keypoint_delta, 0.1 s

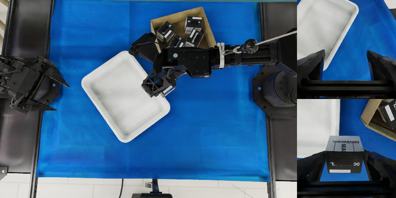R 47 736 190, 2 100 0, 76 -2 65, 58. L -262 653 126, 63 72 -30, -43 0 -90, 70. Camera 877, -1 98 18, 100 1 0

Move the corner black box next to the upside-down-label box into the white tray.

R478495478500499504495500496 L500500500500500500500500500
